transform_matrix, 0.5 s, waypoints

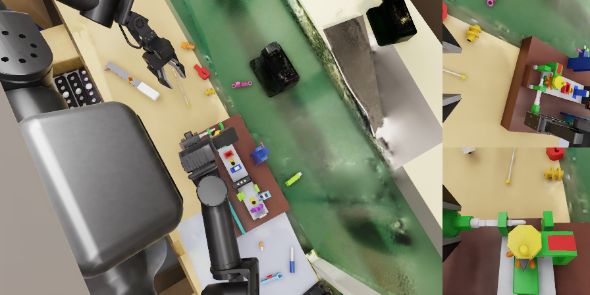R 190 139 97, 1 45 -89, -3 -89 -45, 30. L 239 334 151, 16 -60 -79, -97 -26 1, 47. Camera 192 -67 973, 8 16 -98, 88 -48 0
right matrix: 1.000 -0.025 0.010 0.190 -0.027 -0.891 0.452 0.139 -0.003 -0.452 -0.892 0.097; gripper: 0.030
left matrix: 0.209 -0.965 0.156 0.239 -0.760 -0.261 -0.596 0.334 0.616 0.006 -0.788 0.151; gripper: 0.047

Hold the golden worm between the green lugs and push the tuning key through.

right matrix: 1.000 -0.023 0.008 0.174 -0.024 -0.892 0.452 0.139 -0.004 -0.452 -0.892 0.097; gripper: 0.017
left matrix: 0.208 -0.966 0.156 0.239 -0.760 -0.260 -0.596 0.334 0.616 0.006 -0.788 0.151
